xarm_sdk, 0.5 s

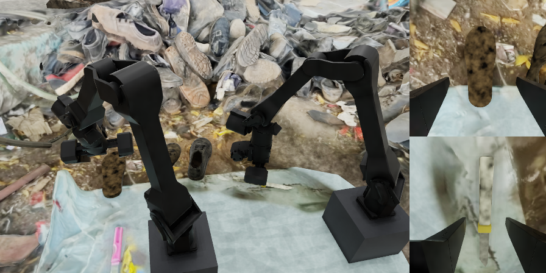R 226 -24 39, -2 -2 -100, 90 -43 -1, 50. L 310 427 120, 43 -2 -90, 1 -100 2, 86. Camera -357 253 721, 75 -14 -64, -19 -98 0
right.set_servo_cartesian([226.4, -23.9, 39.4, -179.7, 1.6, 64.4])
right.set_gripper_position(492)
left.set_servo_cartesian([309.9, 426.7, 120.3, 178.5, -25.4, 0.9])
left.set_gripper_position(850)

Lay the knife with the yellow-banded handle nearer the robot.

right.set_servo_cartesian([228.4, -24.2, 107.0, -179.7, 1.5, 64.4])
right.set_gripper_position(501)
left.set_servo_cartesian([309.8, 426.6, 120.2, 178.5, -25.4, 0.9])
left.set_gripper_position(847)
